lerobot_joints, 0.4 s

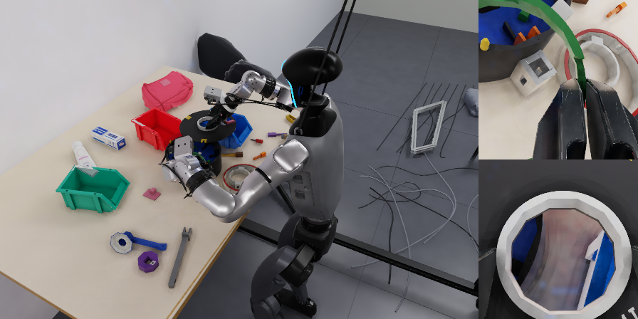R joints -72 -43 25 10 83 75 -25, 392 -83 122, 62 31 -72, 45 -89 0, 72. L joints -43 63 -11 -2 -41 58 -73, 264 129 132, 10 -85 -52, -84 -35 41, 4. Camera -285 827 881, 40 -66 -64, -85 -52 0
{"right_j1.pos": -71.7, "right_j2.pos": -43.0, "right_j3.pos": 25.1, "right_j4.pos": 10.2, "right_j5.pos": 82.9, "right_j6.pos": 74.6, "right_j7.pos": -25.0, "right_grip.pos": 88, "left_j1.pos": -43.2, "left_j2.pos": 62.6, "left_j3.pos": -10.9, "left_j4.pos": -2.3, "left_j5.pos": -41.0, "left_j6.pos": 57.6, "left_j7.pos": -72.9, "left_grip.pos": 5}

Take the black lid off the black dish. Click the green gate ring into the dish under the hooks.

{"right_j1.pos": -68.2, "right_j2.pos": -57.9, "right_j3.pos": 25.2, "right_j4.pos": 10.5, "right_j5.pos": 81.7, "right_j6.pos": 70.2, "right_j7.pos": -14.1, "right_grip.pos": 38, "left_j1.pos": -43.1, "left_j2.pos": 50.6, "left_j3.pos": -2.4, "left_j4.pos": -3.3, "left_j5.pos": -53.3, "left_j6.pos": 64.9, "left_j7.pos": -67.8, "left_grip.pos": 0}
